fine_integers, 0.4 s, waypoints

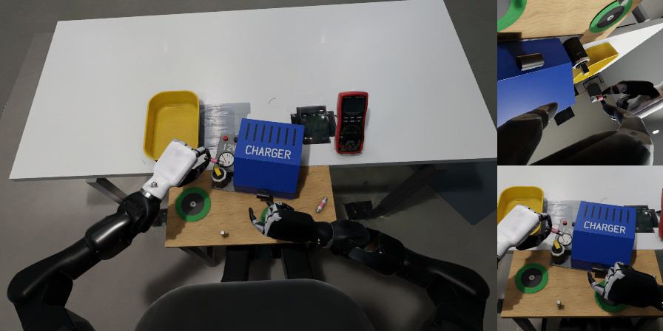R 359 -11 140, 71 60 -38, -42 78 46, 48, tips -5 80 170, -6 148 178, -16 96 119, -34 97 119, -51 98 109. L 488 114 151, 47 -56 -68, 61 -34 71, 11, tips -13 99 168, -14 139 175, 1 103 121, 22 107 121, 38 109 117. Camera 154 -11 853, 40 3 -91, -2 -100 -5
35907,-1141,13980,-1855,20393,7879,4780,-536,7961,17033,-575,14790,17820,-1628,9638,11907,-3385,9716,11865,-5078,9758,10857,48806,11447,15111,20687,10597,2292,1073,-1319,9934,16802,-1417,13858,17495,112,10308,12148,2185,10692,12092,3756,10944,11741

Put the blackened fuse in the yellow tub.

37098,-1323,9827,382,21573,2686,5421,-537,7995,17028,-576,14750,17819,-1628,9637,11907,-3385,9716,11864,-5078,9758,10857,54023,19568,11794,19608,15903,394,0,-1319,9929,16804,-1417,13857,17495,111,10309,12147,2185,10692,12092,3756,10944,11741
